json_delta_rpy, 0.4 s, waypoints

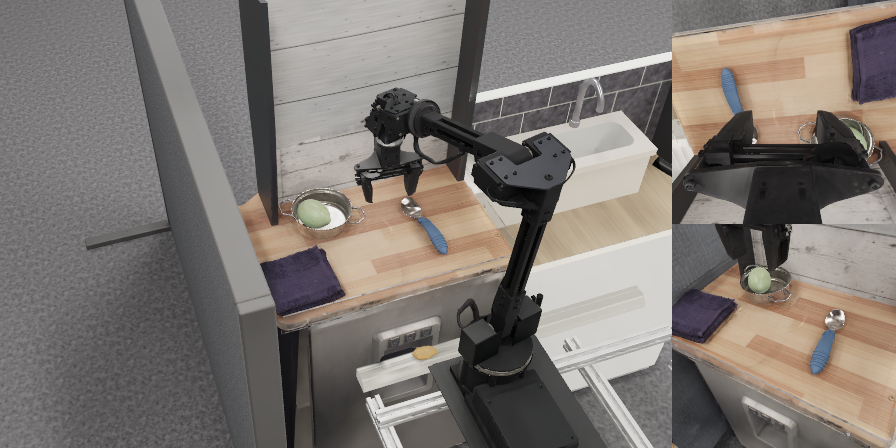R 270 48 149, 2 -6 -100, 13 99 -5, 56. Camera -561 416 978, 67 -23 -71, -33 -95 0

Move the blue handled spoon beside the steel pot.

{"arm": {"position": {"x": 11.1, "y": -31.5, "z": -27.9}, "rotation": {"roll": 1.5, "pitch": -0.6, "yaw": 4.8}, "grip": 0.89}}
